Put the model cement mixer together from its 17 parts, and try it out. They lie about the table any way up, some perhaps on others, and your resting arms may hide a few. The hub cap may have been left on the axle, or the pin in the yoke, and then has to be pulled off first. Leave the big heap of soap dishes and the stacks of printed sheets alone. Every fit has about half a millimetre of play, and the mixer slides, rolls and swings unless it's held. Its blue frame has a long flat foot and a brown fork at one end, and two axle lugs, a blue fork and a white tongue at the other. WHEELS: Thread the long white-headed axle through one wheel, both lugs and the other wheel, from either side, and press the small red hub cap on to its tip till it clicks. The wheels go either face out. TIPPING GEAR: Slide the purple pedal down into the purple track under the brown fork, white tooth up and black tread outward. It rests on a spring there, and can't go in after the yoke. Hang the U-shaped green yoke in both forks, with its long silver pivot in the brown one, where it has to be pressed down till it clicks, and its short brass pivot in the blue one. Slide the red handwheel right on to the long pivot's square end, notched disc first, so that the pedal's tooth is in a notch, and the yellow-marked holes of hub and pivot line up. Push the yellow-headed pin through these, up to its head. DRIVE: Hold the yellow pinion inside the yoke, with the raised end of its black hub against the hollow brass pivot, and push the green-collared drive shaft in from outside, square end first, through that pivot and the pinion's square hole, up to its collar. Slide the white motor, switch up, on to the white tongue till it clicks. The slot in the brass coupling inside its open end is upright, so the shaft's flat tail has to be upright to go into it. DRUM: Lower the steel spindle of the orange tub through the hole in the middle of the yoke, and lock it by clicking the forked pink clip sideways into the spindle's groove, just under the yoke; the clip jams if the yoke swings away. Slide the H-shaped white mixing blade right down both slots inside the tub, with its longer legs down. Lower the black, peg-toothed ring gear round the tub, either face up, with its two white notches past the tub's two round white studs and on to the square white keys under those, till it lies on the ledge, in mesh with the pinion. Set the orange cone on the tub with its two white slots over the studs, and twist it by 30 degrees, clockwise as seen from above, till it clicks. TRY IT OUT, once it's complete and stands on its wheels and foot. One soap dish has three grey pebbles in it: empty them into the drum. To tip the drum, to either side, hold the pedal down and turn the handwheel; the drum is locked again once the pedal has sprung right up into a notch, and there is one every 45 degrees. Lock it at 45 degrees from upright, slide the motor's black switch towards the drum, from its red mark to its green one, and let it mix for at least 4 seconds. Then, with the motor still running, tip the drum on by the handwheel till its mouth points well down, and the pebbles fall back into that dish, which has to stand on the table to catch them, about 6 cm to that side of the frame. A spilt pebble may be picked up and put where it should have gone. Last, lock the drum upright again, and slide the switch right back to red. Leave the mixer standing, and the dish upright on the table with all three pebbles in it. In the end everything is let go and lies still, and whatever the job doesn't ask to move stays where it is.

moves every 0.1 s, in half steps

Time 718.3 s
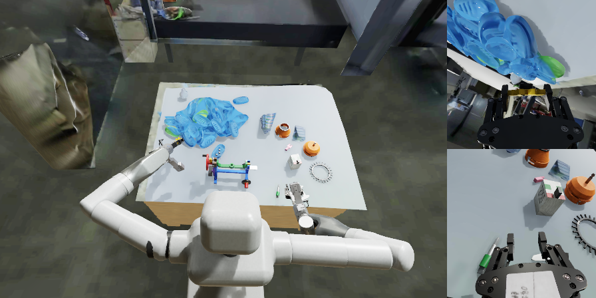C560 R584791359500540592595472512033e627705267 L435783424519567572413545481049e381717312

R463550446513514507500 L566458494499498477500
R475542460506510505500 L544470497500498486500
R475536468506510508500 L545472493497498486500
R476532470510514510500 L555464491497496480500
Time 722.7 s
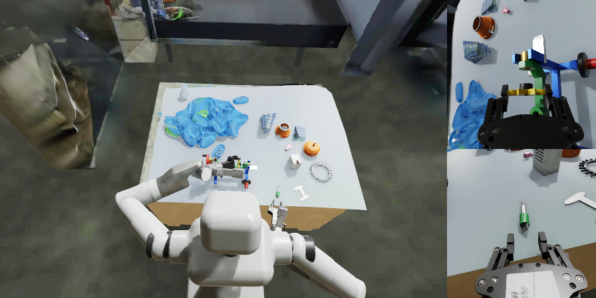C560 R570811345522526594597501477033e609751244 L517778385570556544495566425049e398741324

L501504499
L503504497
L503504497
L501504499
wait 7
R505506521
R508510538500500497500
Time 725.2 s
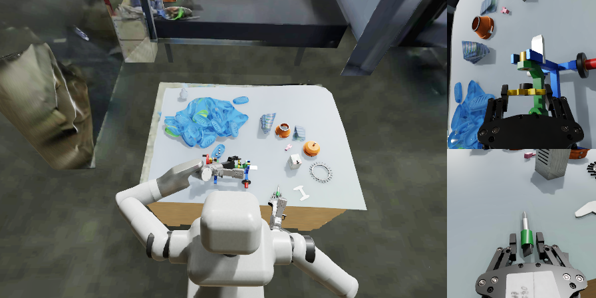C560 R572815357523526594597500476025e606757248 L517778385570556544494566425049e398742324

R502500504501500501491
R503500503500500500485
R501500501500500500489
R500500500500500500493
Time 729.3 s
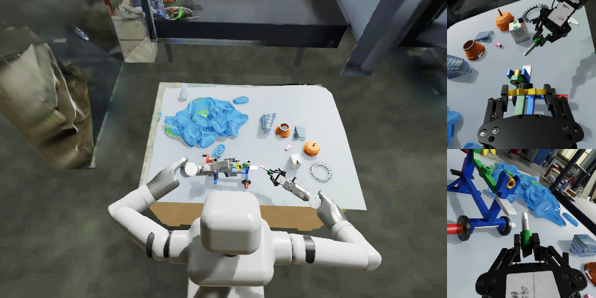C560 R558786378423508563550446568016e622739271 L516770377590537525511536407049e392745314

R481472529512468487490
R481476529512470487490
R481478526514472488490
R488484519510482493490
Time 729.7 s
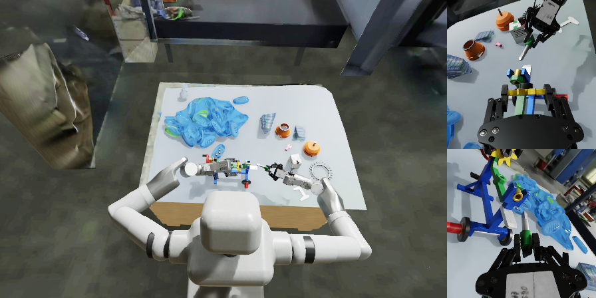C560 R554782382412511546530437572016e619744279 L516770378590537525511536407049e392745314

R489488514507484493490
R486494509507482493490
R486490512508482494490e481522532
R492492509504488496490e485518522
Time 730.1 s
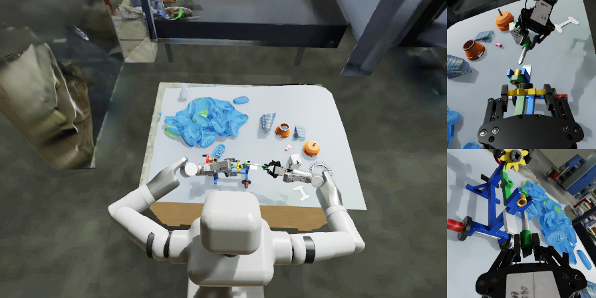C560 R551781383408514536518433572016e617747285 L516770378590537525511536407049e392745314

R492490509504488496490
R489496506507484493490
R485496508508484494490
R487496507505486494490
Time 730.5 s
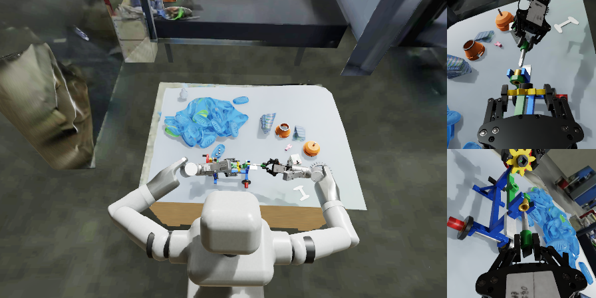C560 R549781384405517526507430571016e615749290 L516770378590537525511536407049e392745314

R493496504503492497490
R499496504
hold
hold
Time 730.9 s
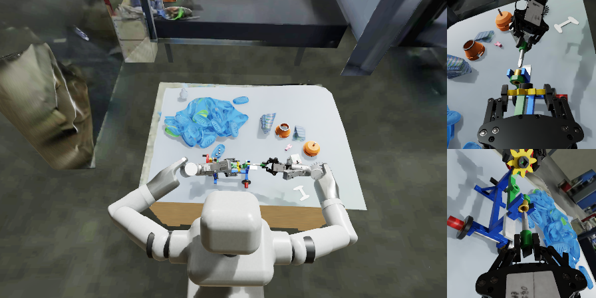C560 R549780384405518525505429571016e614749292 L516770378590537525511536407049e392745314

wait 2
L499504504509498511500
L497510509519498523500
L500512514525500526500
L502516518522500523500
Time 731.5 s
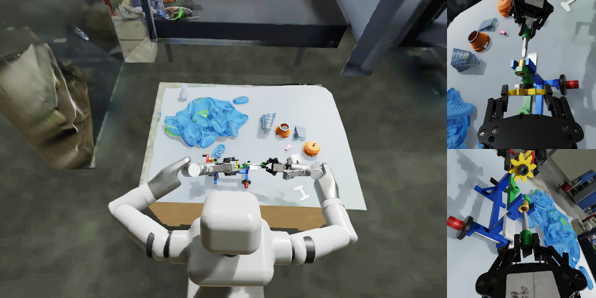C560 R549780384405518524505429571016e614749292 L515773380584545531507547412049e393743316

L505512510513500515500
L507508507512500511500
L507510510513500512500
L506510508512502514500
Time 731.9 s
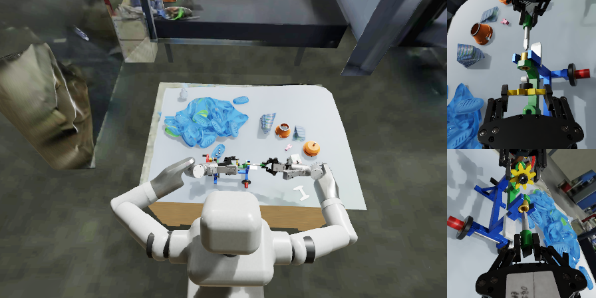C560 R549780384405518524505429571016e614749292 L515776383577551537502557418049e395743319

L507508507510502512500
L509508505512500514500
L513508504515500517500
L517506502517500516500
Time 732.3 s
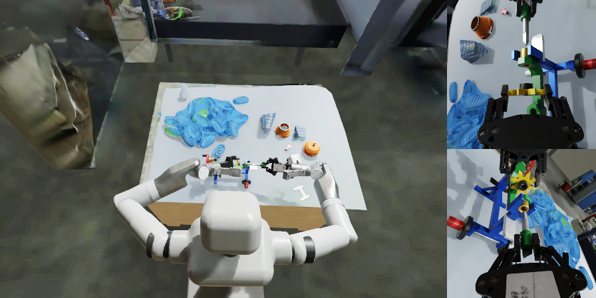C560 R549780384405518524505429571016e614749292 L516778386571556543496564423049e397742322

L514502500510502510500
L508500494
hold
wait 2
L503502500490502499500
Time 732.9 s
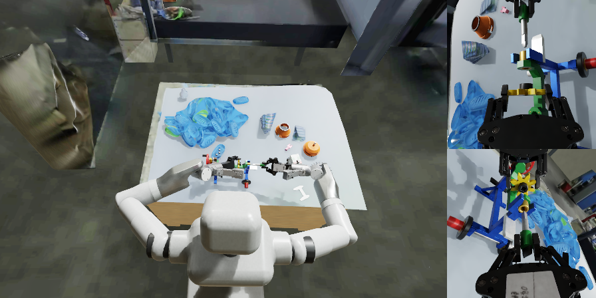C560 R549780384405518524505429571016e614749292 L517779385570557543494565424049e398742324

L503504503477502498500
L503502511474502498500
L503500511477502498500
L505502510477502498500
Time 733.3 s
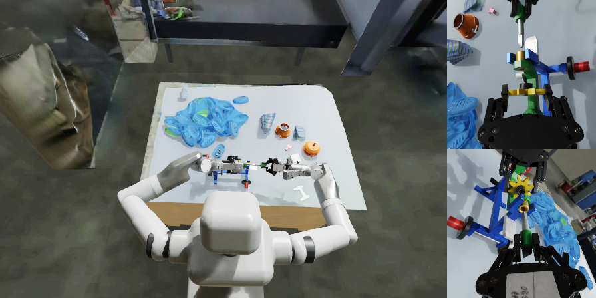C560 R549780384405518524505429571016e614749292 L517780385571563531493550414049e400741327

L503502508474502498500
L503498508486500498500
L502496507
hold
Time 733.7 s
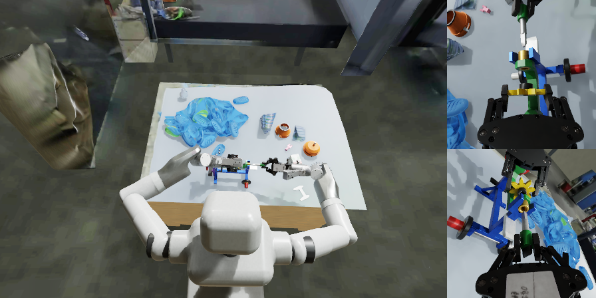C560 R549780384405518524505429571016e614749292 L517780386572565525493543410049e402741328

hold
hold
L510498501
L517498500
L518498501
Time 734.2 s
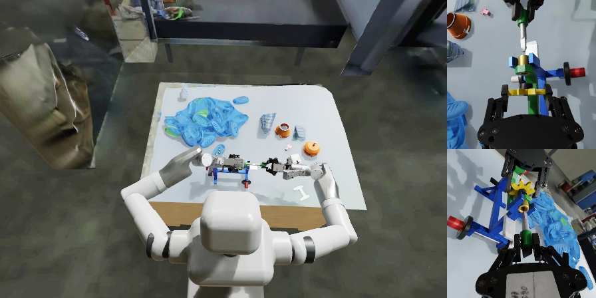C560 R549780384405518524505429571016e614749292 L519780386572564525493543410049e403741329

L513500501
L510500501
L510500501
L511500502
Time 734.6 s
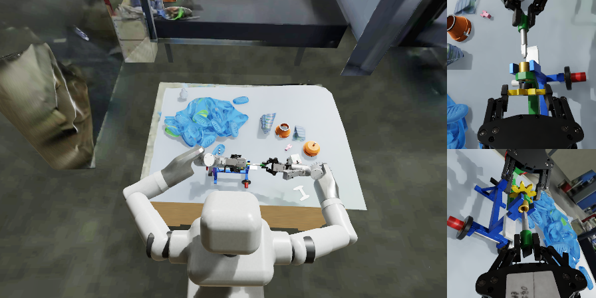C560 R549780384405518524505429571016e614749292 L522780386573564525493543410049e405741330

L513500501
L507502501
hold
hold
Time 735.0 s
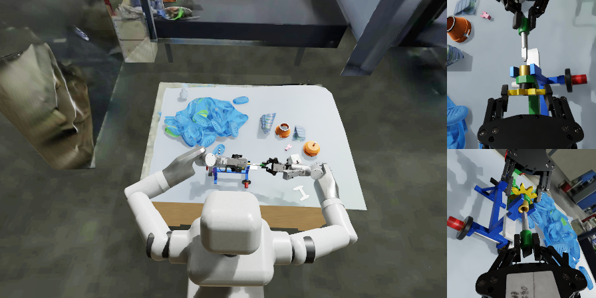C560 R549780384405518524505429571016e614749292 L523780386572564525493543410049e406742331

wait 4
R494500500
R492502500501502499490
R486502500
R483500498
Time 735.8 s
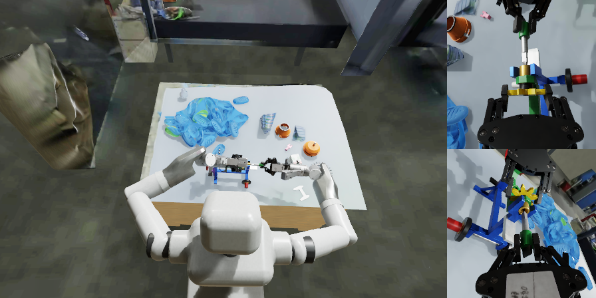C560 R547780384405518525505429570016e614750292 L523780386572564525493543410049e406742331

R482500499
R480500501
R480500501
R480500501
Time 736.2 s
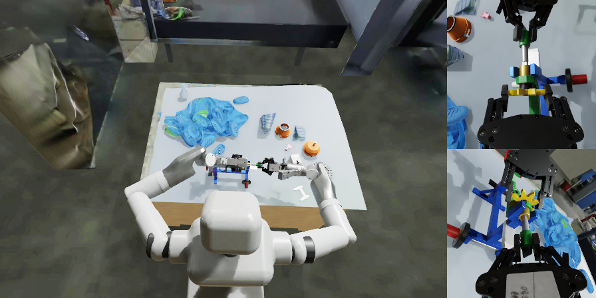C560 R543780385405518525505429570016e613750292 L523780386572564525493543410049e406742331

R487500499e491514497
R489500500e491514497
R487500502
R486500500
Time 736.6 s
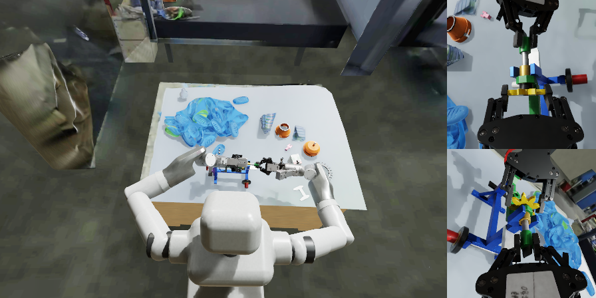C560 R541780385405518525505429570016e612752292 L523780386572564525493543410049e406742331

R489500500
R487500499
R486500500
R492500500
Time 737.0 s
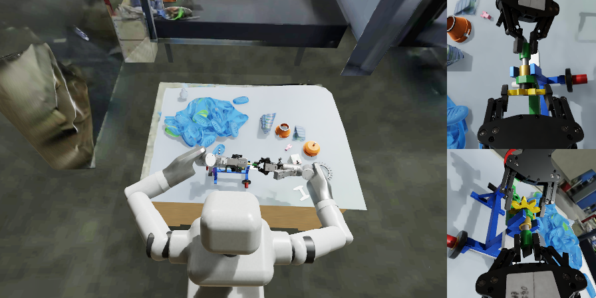C560 R539780385405518525505429570016e611753292 L523780386572564525493543410049e406742331

hold
hold
hold
R494500500
R492500500
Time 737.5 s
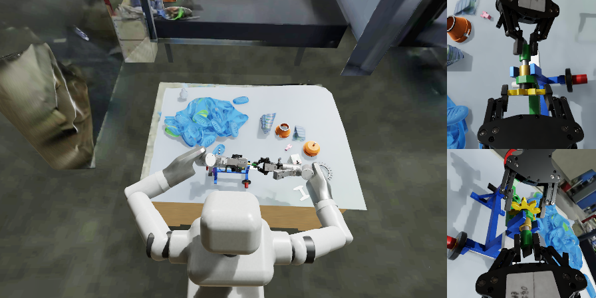C560 R538780385405518525505429570016e611753292 L523780386572564525493543410049e406742331

R487500499
R486500500
R489500500
R494500500
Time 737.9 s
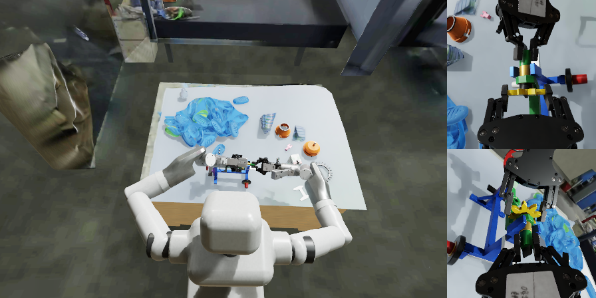C560 R536780385405518525505429570016e611754292 L523780386572564525493543410049e406742331

hold
hold
hold
R499500499499500501514 L500500500500500500514
R501500499499500501510 L500500500500500500510
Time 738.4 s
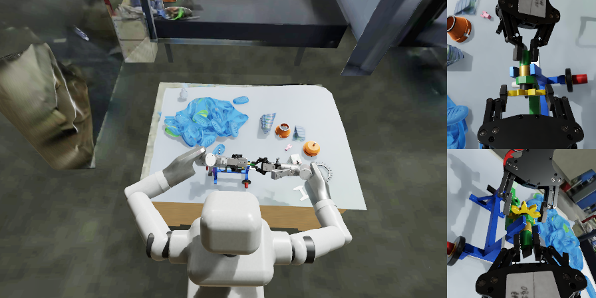C560 R536780385405518525506429570021e611754292 L523780386572564525493543410056e406742331

R501500499500500500507 L500500500500500500506
hold
hold
R504500498
R506500500
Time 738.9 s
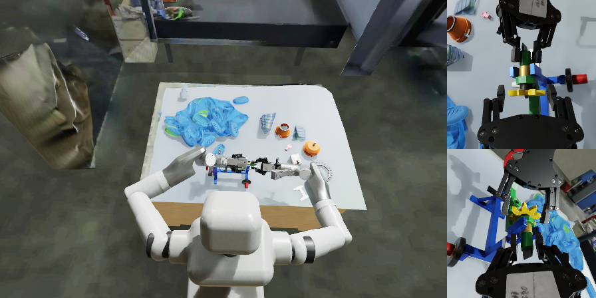C560 R536780385405518525505429570025e611753292 L523780386572564525493543410059e406741331

R504500501
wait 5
R528494494 L481482493
R552490486 L463466487
R562494487496506499500 L444458489
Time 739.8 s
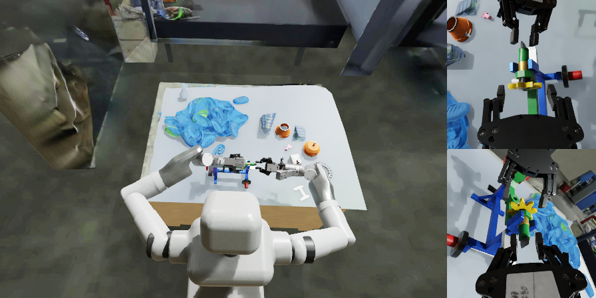C560 R542778384405517526506429570025e613751290 L519776384573564525493543410059e402740329

R552498489490512499500 L437460488
R538500489492510500500 L445466492
R528502491490514502540 L442474497
R524504495486520503540 L432480499500496500500
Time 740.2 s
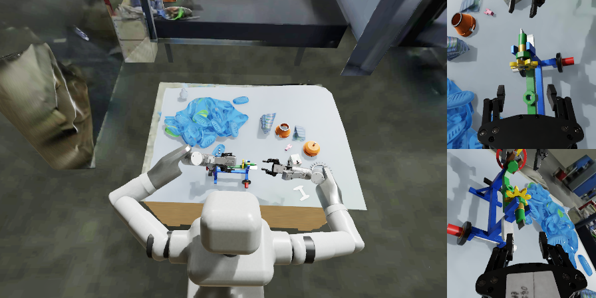C560 R550778383408518534514434574045e618746284 L507770383573564525493543410059e394735323

R524506492484520502529 L424484505499492499500
R525510491483518500511 L424488502496488499500
R529510492483520500500 L422490504494484497500
R531510493484520502500 L424490505494484497500
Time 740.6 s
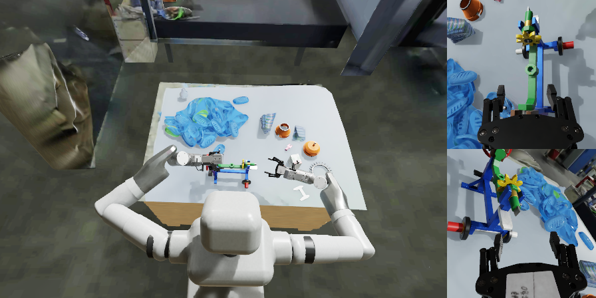C560 R556778382414521546527443578065e621740278 L493766383572563529502540408059e385731313

R532512492484520502500 L422492506494484497500
R534516493484520502500 L422492506496484496500e469488446
R534516493484520502500e511472474 L422494506496484496500e472486446
R535518495484520502500 L425496504493486496500
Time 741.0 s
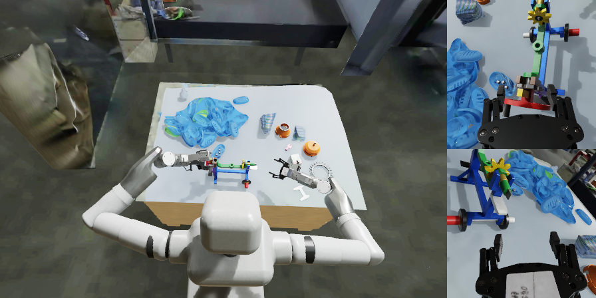C560 R563780382421525556540452578065e624734273 L479764384571562534512537408059e379728303

R538518495484520502500 L424496505494486497500
R539518496483520500500 L422496506494484497500
R539518496483520500500 L421496508494484497500
R538520497484520502500 L420496509494484497500
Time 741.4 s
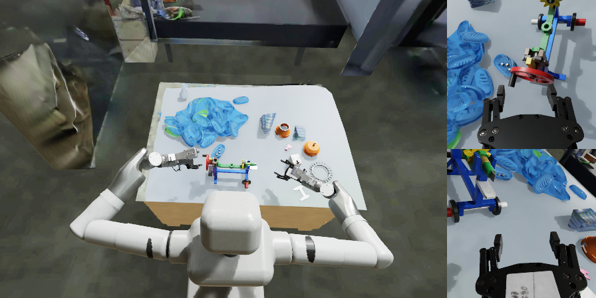C560 R572783383430530564552461576065e626727270 L464763386569561539523533408059e375721294

R538522497484520502500 L421496508494484497500
R538522497484520502500 L421498505494484497500
R539524496484520502500 L420498507493484499500
R538524497483518500500 L421498508493482499500
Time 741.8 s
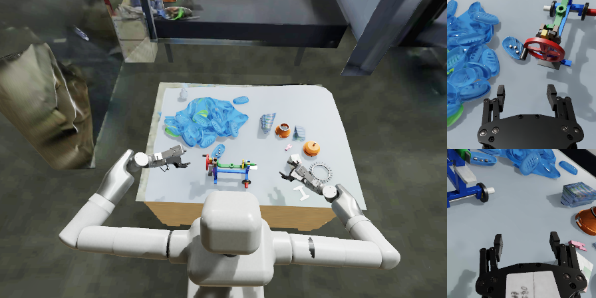C560 R580787383439536571564470571065e627721270 L450761387566561544533528410059e373715286

R538526497483518500500 L424496508493482496500
R538522500484520502500 L421496508493480496500
R535524498484520502500 L421498505493482496500
R538526500482524502500 L422500504496490499500
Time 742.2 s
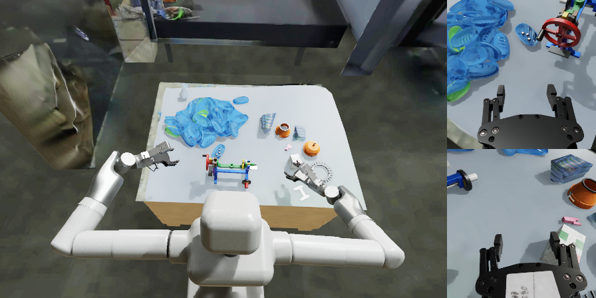C560 R588791384450543575575478563065e628716270 L435760389563560548544524413059e372710281

R544530503479528502500 L421500505
R528522499487518502500 L446502504
R527522501486518503500 L475502504
R535530503480526503500 L494504497
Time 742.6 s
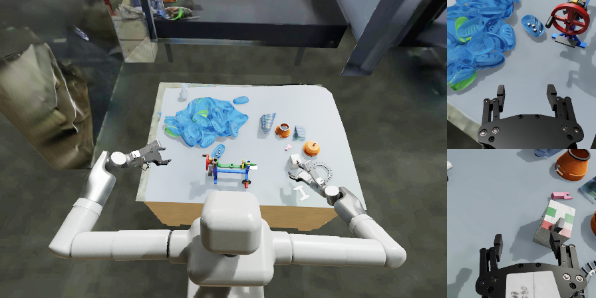C560 R596796385462552577585487551065e628715270 L427759389562561549545523414059e372709279

R536528509479530502500 L497504497
R526520511480526503500 L499504499
R513512510489516503500 L499504499
R510510510492516503500 L497502497
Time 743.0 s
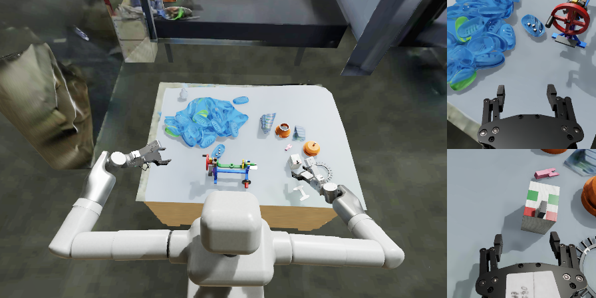C560 R602800386474560575592493538065e628717270 L427760389562561549545523414059e372709279

R510514510489518503500 L497502497
R507510510489516503500 L499502499
R503506508492512503500
R500506508493512502500 L499504499
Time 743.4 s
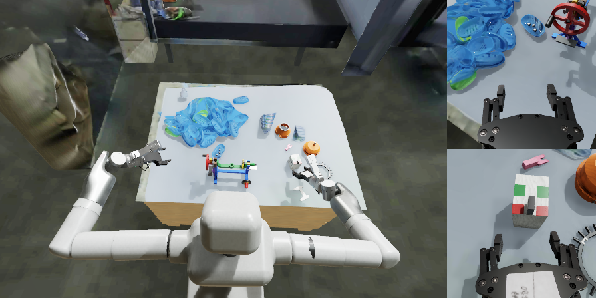C560 R604802387480565573596497529065e627721270 L427760389562561549545523414059e372708279

R499508510490514502500
R496508510490514502500
R498506511492514503500
R496504507494508503500
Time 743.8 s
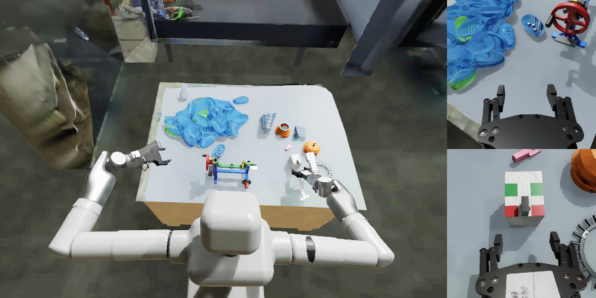C560 R604805389487571569598500518065e626727271 L427760389562561549545523414059e372708279

R496500504
hold
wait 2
R496516516
R494528527501502501500
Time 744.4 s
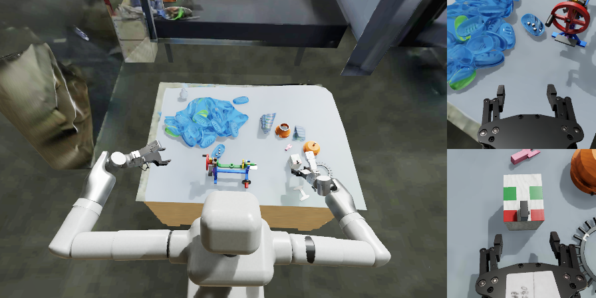C560 R604806391488571569598499517065e625731272 L427760389562561549545523414059e372709279

R489528526
R494522521
R495518520
R495516517
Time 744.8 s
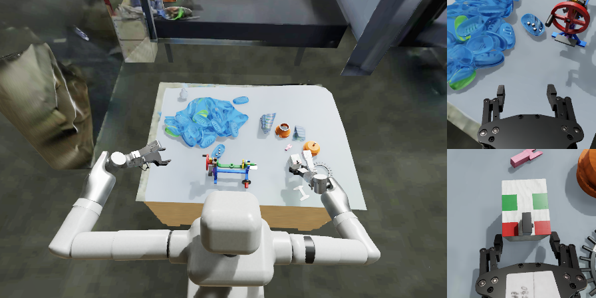C560 R603810395488570570599500517065e623738275 L427760389562561549545523414059e372709279

R496514513
R496512510
R497512509
R496510507
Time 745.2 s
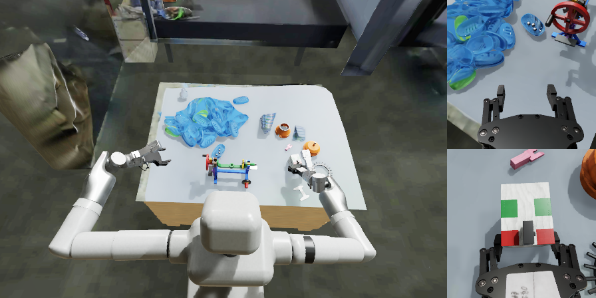C560 R603813398488570570599500517065e621741277 L427760389562561549545523414059e372709279

R499510507
R497510509
R499508504500500500473
R497504500500500500473
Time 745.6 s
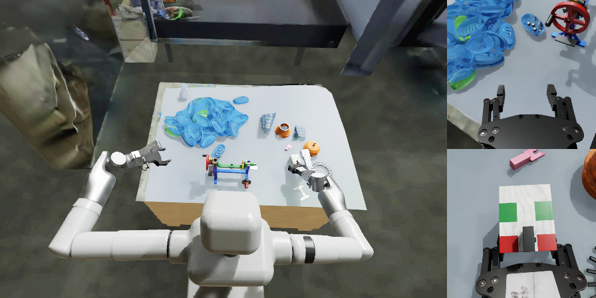C560 R603814399488570570599501517053e620743278 L427760389562561549545523414059e372709279

R499502499500500500481
R499502499499500499490
R499502499499500499490
R499502499500500500491
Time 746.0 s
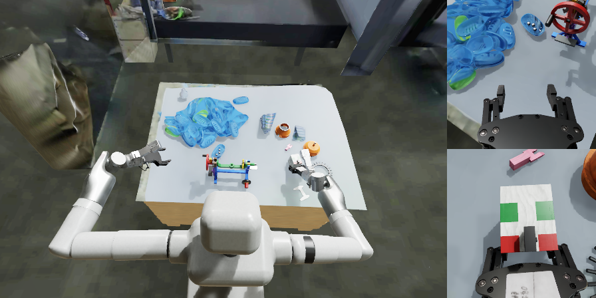C560 R603814399488571570599500516048e620743278 L427760389562561549545523414059e372709279

hold
hold
hold
hold
R499484499
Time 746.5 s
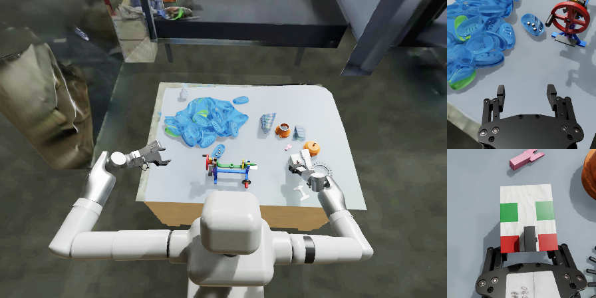C560 R603814399488570570599501516048e621742278 L427760389562561549545523414059e372709279

R499466499
R501452501
R503450503
R501470501
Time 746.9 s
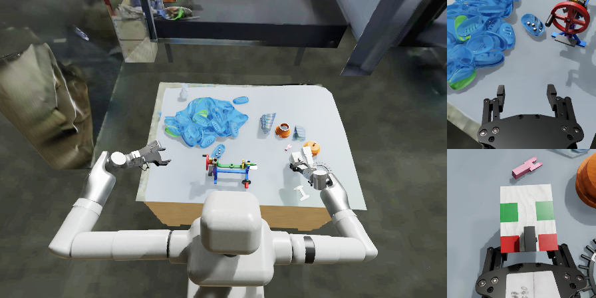C560 R602806399488571570599501516048e622739277 L427760389562561549545523414059e372709279

R500488503
hold
hold
R496496499500484500490 L520486499
R491494497500468500490 L541474500
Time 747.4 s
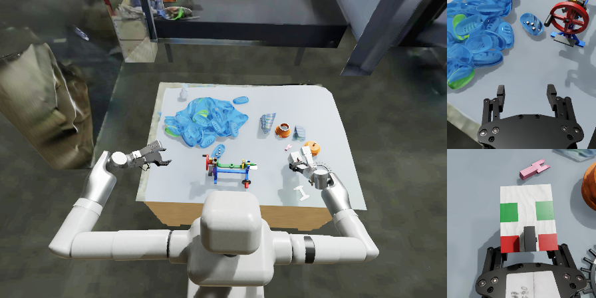C560 R601806398482571568597501525048e623738277 L429759389562562548545522414059e372709280

R494490497501470499490 L565472501500506503495
R491488497501474499490 L576484501496512507495
R487490496501478499490 L572488499495514506495
R487486496501478499490 L572490502496514504495
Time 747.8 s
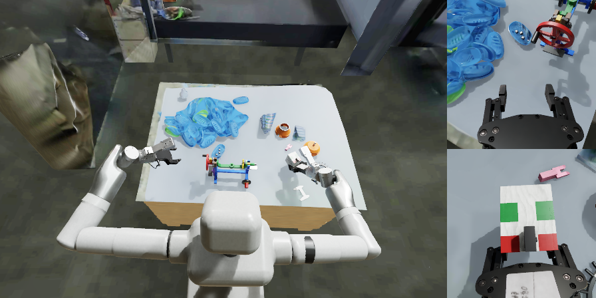C560 R598804397469571564590501543048e623735278 L441758389562567542538521410053e373715287

R480484492500476500490 L574496501495516509495
R479484494500476500490 L582496500493518507495
R476482494503478500490 L582496500495518506495
R471482492503476500490 L579502501493516507495
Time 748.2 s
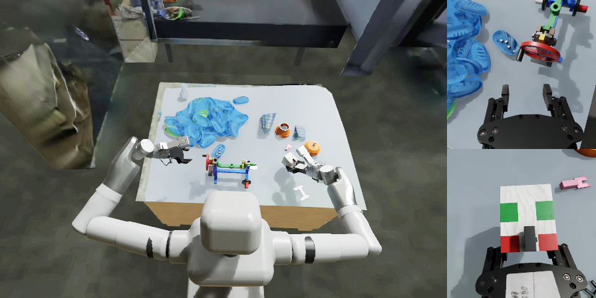C560 R592802394458570558581501558048e624734280 L456759388561573530527517405047e377723300

R470482488501476499490 L579504501493516507495
R470480491500476500490 L579506501493516507495
R466480490501476501490 L576508501493514507495
R466480493503476500490 L576510501495514509495
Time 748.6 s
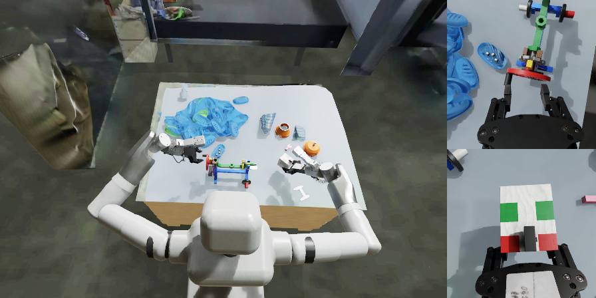C560 R586799392449570549570501571048e624734282 L471761388559578520516513402041e384727314

R463482490501476499490 L576512501495516509495
R459480491501476501490 L578514499493516507495
R459478491501476501490 L575516499492514509495
R462480491501476501490 L574520498492514509495
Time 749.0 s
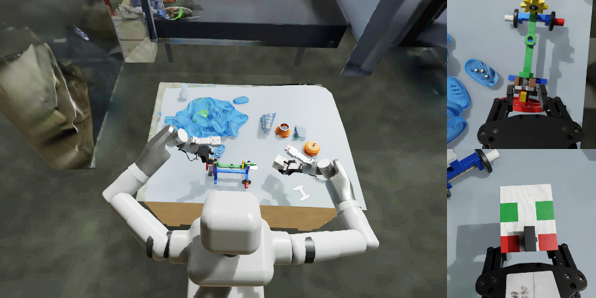C560 R578796389441570540556501583048e623735284 L485765388555583510505508400034e394727327

R462480491501474501490 L572522499492516509500e554476559
R462482491501476501490 L571524498492516509500e557468556
R462482494503476500490 L565528504497512509500
R462484494501476499490 L567534502497508506500
